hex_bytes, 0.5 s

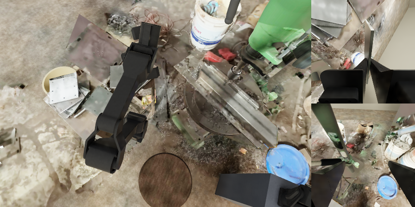R 623 466 236, 29 65 70, 92 2 -40, 86. L -37 557 455, -2 67 75, -21 -73 65, 3. Camera 738, -1 93 38, 100 1 0

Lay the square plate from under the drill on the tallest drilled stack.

800800800800800800000EAC94580574EC403D9FF2
